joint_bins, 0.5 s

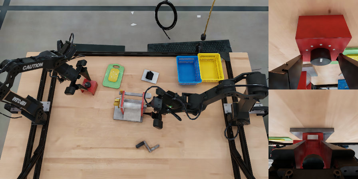R joints -5 103 34 33 1 2, 39 -42 42, 9 81 -58, -99 11 0, 32. L joints 59 84 38 -32 33 -109, 164 243 56, -14 -57 -81, 97 -25 1, 49. Camera -297 2 1028, 41 1 -91, 1 -100 -1

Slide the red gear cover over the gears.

128 128 128 128 128 128 102 128 129 129 127 128 130 0
